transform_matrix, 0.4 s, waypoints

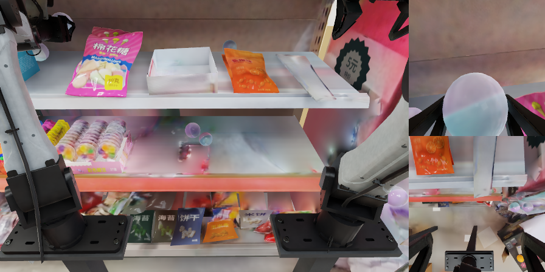R 190 -284 494, 48 1 -88, -1 -100 -2, 98. L 548 421 426, 99 -9 -9, -10 -99 -5, 61. Camera -249 2 598, 80 -2 -60, -1 -100 1
right matrix: 0.879 -0.013 0.477 0.190 -0.020 -1.000 0.010 -0.284 0.477 -0.018 -0.879 0.494; gripper: 0.098
left matrix: 0.083 -0.099 0.992 0.548 -0.059 -0.994 -0.094 0.421 0.995 -0.051 -0.089 0.426; gripper: 0.061

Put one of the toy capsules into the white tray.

right matrix: 0.879 -0.013 0.477 0.190 -0.020 -1.000 0.010 -0.284 0.477 -0.018 -0.879 0.495
left matrix: 0.028 -0.090 0.996 0.493 -0.018 -0.996 -0.090 0.406 0.999 -0.015 -0.029 0.447; gripper: 0.055
